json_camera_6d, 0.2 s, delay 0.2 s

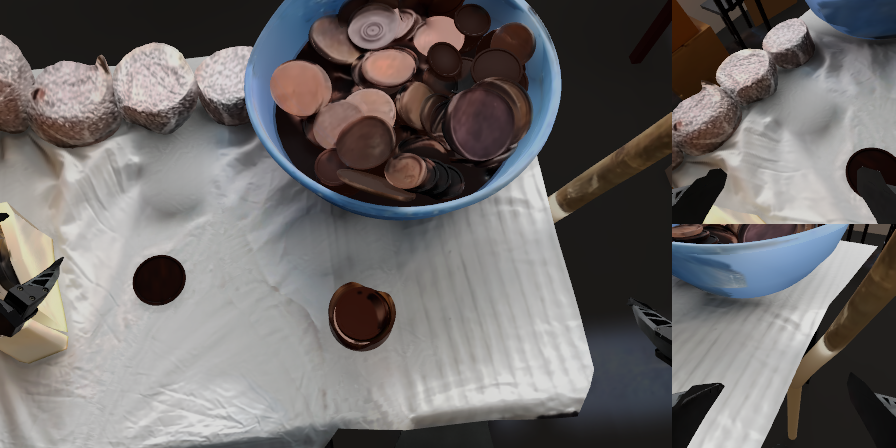R 374 72 678, -41 -39 82, 86 -45 22, 82. L -345 17 657, 25 -39 89, 78 62 5, 82. Camera 812, 0 -39 -92
{"right": {"position": [0.374, 0.072, 0.678], "rotation": [-0.288, -0.803, -0.522, 0.865, -0.452, 0.219], "gripper": 0.082}, "left": {"position": [-0.345, 0.017, 0.657], "rotation": [0.573, -0.679, -0.459, 0.780, 0.623, 0.052], "gripper": 0.082}}

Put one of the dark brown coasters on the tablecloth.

{"right": {"position": [0.374, 0.072, 0.678], "rotation": [-0.288, -0.803, -0.522, 0.865, -0.452, 0.219], "gripper": 0.082}, "left": {"position": [-0.321, 0.002, 0.661], "rotation": [0.757, -0.525, -0.389, 0.575, 0.818, 0.016], "gripper": 0.082}}
